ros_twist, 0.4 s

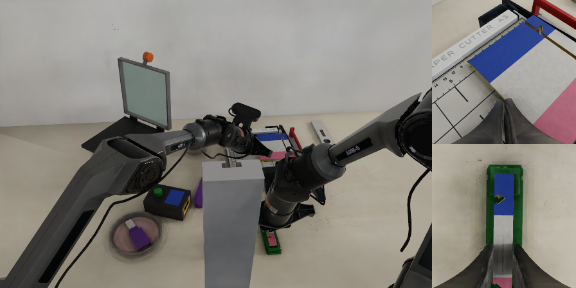R 240 -141 -7, 32 1 -95, 2 -100 -1, 15. L 498 -146 16, 55 -50 -67, -67 -74 0, 0. Camera -227 20 603, 78 -7 -62, -9 -100 0

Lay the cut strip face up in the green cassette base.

right_twist: {linear: {x: 0.000, y: -0.001, z: -0.010}, angular: {x: 0.00, y: 0.00, z: 0.00}}
right_gripper: {position: 0.009}
left_twist: {linear: {x: 0.000, y: 0.000, z: 0.000}, angular: {x: 0.00, y: 0.00, z: 0.00}}
left_gripper: {position: 0.000}
